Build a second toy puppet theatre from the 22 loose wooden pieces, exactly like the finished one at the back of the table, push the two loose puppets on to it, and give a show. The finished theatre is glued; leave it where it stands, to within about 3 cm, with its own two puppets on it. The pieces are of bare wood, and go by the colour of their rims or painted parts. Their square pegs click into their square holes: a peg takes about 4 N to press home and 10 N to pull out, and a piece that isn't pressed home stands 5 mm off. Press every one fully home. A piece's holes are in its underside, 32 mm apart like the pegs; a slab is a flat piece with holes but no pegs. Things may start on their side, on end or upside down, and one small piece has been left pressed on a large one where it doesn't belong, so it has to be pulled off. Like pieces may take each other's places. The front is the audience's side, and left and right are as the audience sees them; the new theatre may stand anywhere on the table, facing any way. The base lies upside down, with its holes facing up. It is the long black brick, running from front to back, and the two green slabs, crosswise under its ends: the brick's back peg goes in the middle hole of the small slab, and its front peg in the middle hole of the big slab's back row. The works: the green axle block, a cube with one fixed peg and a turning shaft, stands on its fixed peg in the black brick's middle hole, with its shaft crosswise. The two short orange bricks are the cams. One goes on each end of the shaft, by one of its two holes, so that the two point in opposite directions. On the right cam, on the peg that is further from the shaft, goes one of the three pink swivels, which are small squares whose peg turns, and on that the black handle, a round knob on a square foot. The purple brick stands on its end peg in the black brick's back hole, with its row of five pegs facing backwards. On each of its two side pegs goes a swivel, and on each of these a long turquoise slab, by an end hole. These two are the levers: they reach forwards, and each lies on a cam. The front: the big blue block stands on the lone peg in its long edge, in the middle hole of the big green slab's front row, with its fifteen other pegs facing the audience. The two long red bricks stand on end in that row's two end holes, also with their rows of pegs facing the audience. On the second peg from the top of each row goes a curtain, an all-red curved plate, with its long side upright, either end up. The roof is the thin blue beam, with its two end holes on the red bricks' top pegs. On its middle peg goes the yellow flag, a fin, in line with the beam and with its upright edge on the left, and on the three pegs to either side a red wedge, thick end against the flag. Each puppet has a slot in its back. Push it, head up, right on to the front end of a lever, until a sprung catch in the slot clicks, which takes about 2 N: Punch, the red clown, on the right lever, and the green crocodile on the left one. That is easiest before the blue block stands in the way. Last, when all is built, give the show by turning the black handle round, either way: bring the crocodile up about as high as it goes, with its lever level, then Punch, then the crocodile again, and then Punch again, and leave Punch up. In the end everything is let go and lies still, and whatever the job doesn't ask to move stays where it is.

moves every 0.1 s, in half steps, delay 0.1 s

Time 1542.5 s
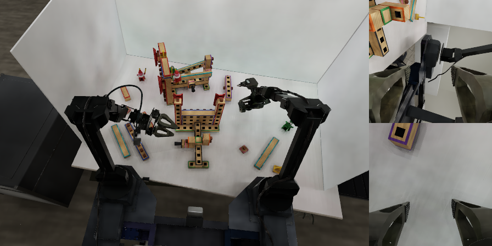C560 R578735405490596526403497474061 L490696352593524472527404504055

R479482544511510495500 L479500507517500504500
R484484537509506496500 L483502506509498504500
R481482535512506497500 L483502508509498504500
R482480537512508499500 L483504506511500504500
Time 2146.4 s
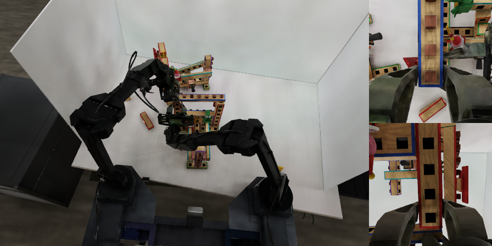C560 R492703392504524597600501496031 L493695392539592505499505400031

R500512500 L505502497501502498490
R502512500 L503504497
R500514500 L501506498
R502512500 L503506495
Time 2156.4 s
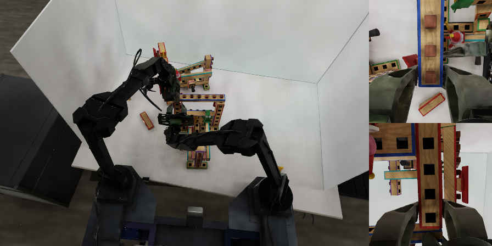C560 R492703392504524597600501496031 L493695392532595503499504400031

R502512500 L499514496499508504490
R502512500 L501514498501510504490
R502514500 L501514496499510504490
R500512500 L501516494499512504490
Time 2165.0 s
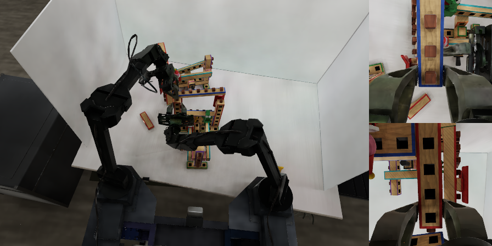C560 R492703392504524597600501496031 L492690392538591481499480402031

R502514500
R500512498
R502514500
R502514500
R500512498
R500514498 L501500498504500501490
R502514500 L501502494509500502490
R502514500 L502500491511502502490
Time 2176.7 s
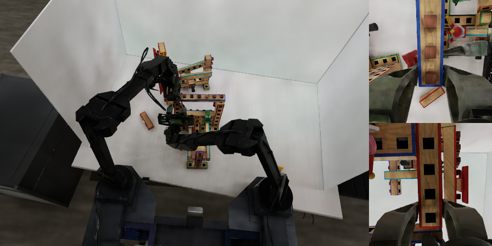C560 R492703392504524597600501496031 L492695392523597504498504400031

R502512500 L504516491499510504490
R502512500 L506516490499512504490
R501514498 L504516489499510504490
R502512500 L504516489499508504490
R500512500 L504518489497508505490
R502514500 L506516490499506504490
R500512500 L506516488499506506490
R502514500 L504516491499504506490
R501514498 L504516489497504507490
R502512500 L504516491497504505490
R500514500 L504514491
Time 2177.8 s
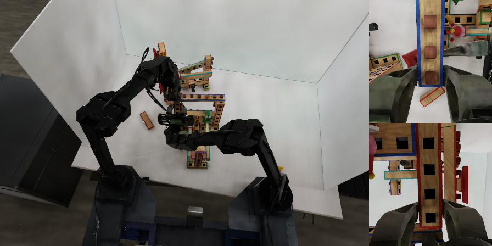C560 R492703392504524597600501496031 L492695392522597504498505400031

R502512500 L504516491499502504490
R502514500 L504516491
R502514500 L504516489
R502512501 L504514491
R500514498 L504512491499500504490
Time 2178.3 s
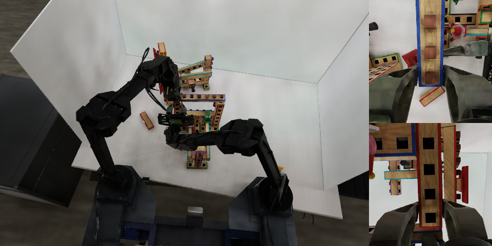C560 R492703392504524597600501496031 L492695392522597504498505400031

R500514498 L506514490499502504490
R502514500 L504516491497504505490
R502514500 L504516491497506505490
R502512500 L504514491497506505490
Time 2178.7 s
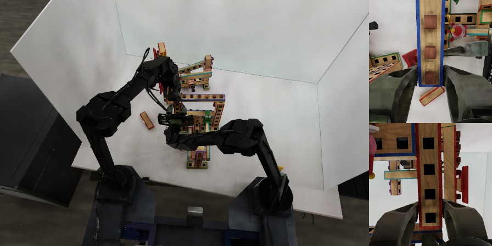C560 R492703392504524597600501496031 L492695392521598504499505400031

R502514500 L504516491497508505490
R502514500 L504516491499508504490
R501516498 L504518489497508505490
R502512500 L501524487497508507490
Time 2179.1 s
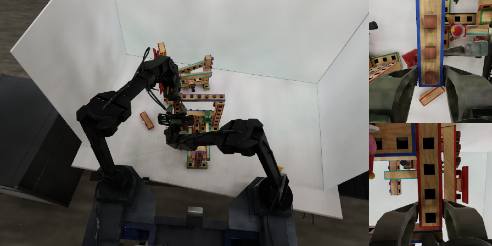C560 R492703392504524597600501496031 L492695392521598504499504400031

R501516498 L499526486496506507490
R500512500 L498530484494508508490
R500514500 L497534480494508508490
R500512498 L497538480494508508490
R502510500 L500522484497508505490
R502514500 L506506492500506502490
R502512500 L507500494502506501490
R502512500 L509494496504506499490
R500514498 L507496494502506500490
R502514500 L507496496502506500490
R502514500 L507496496504506499490
R502512500 L507498496502506500490
R502514500 L505496495502506501490
R499514496 L507496496504506499490
R500514500 L507496496504506499490
R501516498 L507494496504506499490
R502514500 L507494496504506499490
R502514500 L507496496502506500490
R500512500 L507496496504506499490
R500512498 L509496496504506499490
R502514500 L507496494504506499490
R502514500 L509496494504506499490
R500512498 L509496496504506499490
R502512500 L507496496502506500490
R500512498 L507496496504506499490
R500512498 L507494496504506499490
R502512500 L507498494502506500490
R500514498 L507496494502506500490
R502514500 L507496494502506501490
R502512500 L507496494502506500490
R502514500 L507496496504506499490
R500514498 L507498494502506500490
R502512500 L507494496504506499490
R502516500 L505502495500504502490
R500514498 L506510492497502505490
R502514500 L504514493497502507490
R500514500 L504518493496502509490
R500512500 L504516493497504507490
R500512500 L504518491497506507490
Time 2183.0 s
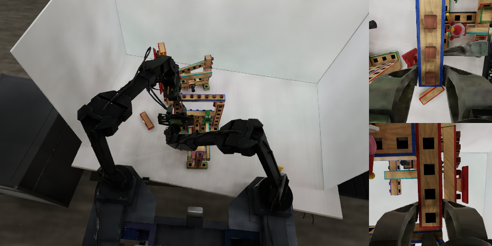C560 R492703392504524597600501496031 L492695392519598503499504400031

R500512498 L503518493497506505490
R500512498 L504518491497508505490
R501512498 L506514492499508504490
R502514500 L504514493499510504490
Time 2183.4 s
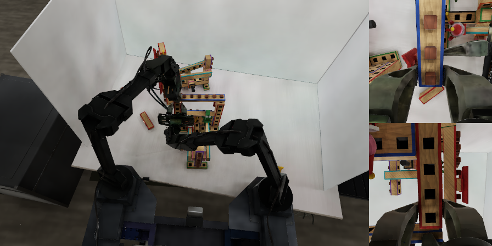C560 R492703392504524597600501496031 L492695392519598503498503400031

R500512498 L504516493499510504490
R500512498 L504516491497512505490
R502514500 L506518490497512505490
R500512500 L504518491499512504490
R502512500 L504518491499512504490
R502514500 L504516493499514504490
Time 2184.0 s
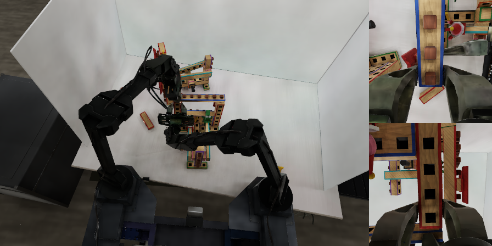C560 R492703392504524597600501496031 L492695392518598502497503400031

R502514500 L504516493499512504490
R500512498 L504516493499508504490
R502512500 L506516490499506504490
R500512498 L502518491499506506490
R500514498 L504518491499504504490
R500514500 L504518489499502504490
R500514498 L502516491
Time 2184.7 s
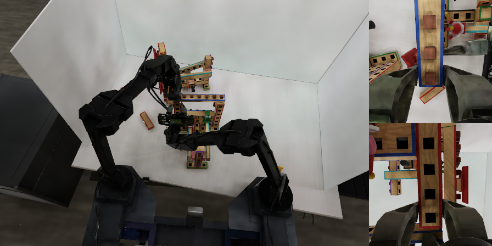C560 R492703392504524597600501496031 L492695392518598502496503400031

R502512500 L504518491499502504490
R502512500 L502514491499500504490
R502512500 L504516491
R502512500 L502516491499498504490
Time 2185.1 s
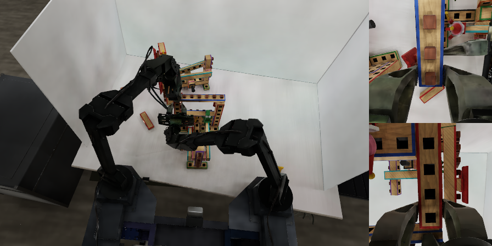C560 R492703392504524597600501496031 L492695392517598502497503400031

R501512498 L502514491
R501516498 L504514491499498504490
R500512500 L504514491499498504490
R502512501 L502514491
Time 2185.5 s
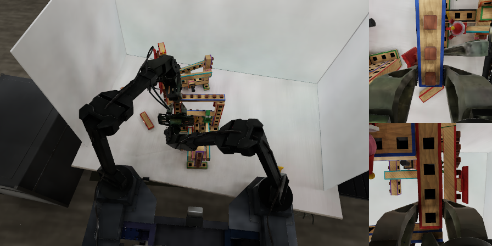C560 R492703392504524597600501496031 L492695392516599503499503400031

R500510498 L502516491499504504490
R502512500 L502514491499504504490
R502514500 L504516491499506504490
R500512500 L504514493499508504490
R502512500 L504516491497510505490
R499512496 L502520489497508505490
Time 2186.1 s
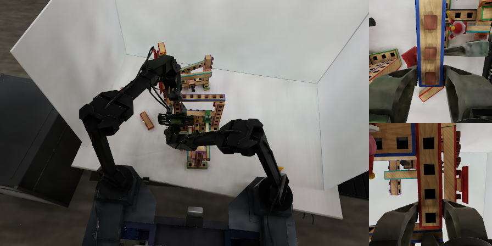C560 R492703392504524597600501496031 L492695392516599503499503400031

R500512498 L501524487495508505490
R502510500 L499526488495508505490
R502514500 L498530484494508508490
R502512500 L498532484494508508490
R502514500 L498534482494508508490
R502514500 L501520485497506505490
R502510500 L504506491500506502490
R500512498 L507500494502508500490
R502512500 L508494498504506499490
R502514500 L505496497504506499490
R502512500 L508494498503506497490
R500512498 L507494496504506499490
R500512500 L507494496504506499490
R504514499 L506496499504506499490
R502512500 L507496496502506500490
R500512498 L508494498504506499490
R502514500 L507496496502506500490
R500512498 L507496496502506500490
R502514500 L507496496502506500490
R502512500 L508496498504506499490
R502514500 L510494498504508499490
R504514499 L507494496504506499490
R500514498 L508496498504506499490
R502514500 L505496497504506499490
R500512498 L510496498504506499490
R502514500 L507494496504506499490
R502514500 L508496498504506499490
R500510500 L508496498504506499490
R500512498 L508496498504506499490
R502512500 L508496498504506499490
R502514500 L507494496504506499490
R500512498 L508496498504506499490
R502514500 L508496498504506499490
R500512498 L508494498504506499490
R500508498 L507498496
R495504497499498502490 L507500496500506502490
R493504496 L507500496
R488500493 L507502496500504502490
R486496491500496502490 L505506497
R486496491 L505506497499502502490
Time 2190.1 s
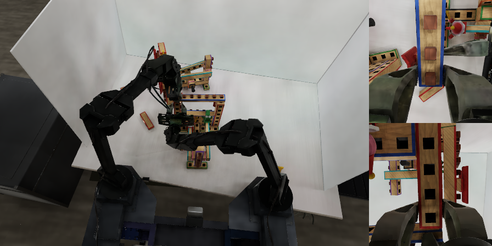C560 R492703392504524597600501496031 L492695392516599503498503400031

R486492491501496504490 L505508497
R483490490501496504490 L505508497499502504490
R481488490503494503490 L503510497
R483488490503496503490 L503512495497502505490
R481488488503494503490 L504510493
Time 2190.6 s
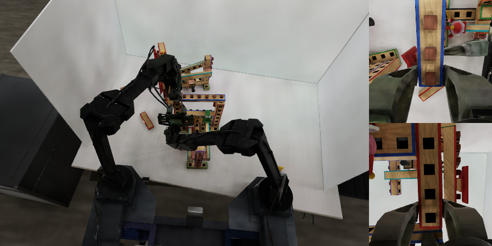C560 R492703392504524597600501496031 L492695392515599502498502400031

R483486488505494503490 L504512493
R482492486503494503490 L504510491
R482490484505494503490 L504510491
R484490485505496503490 L502512491
R484490485505496503490 L504510491497502505490
R482492484505494503490 L505512486497502505490
R484492483507494503490 L504512489
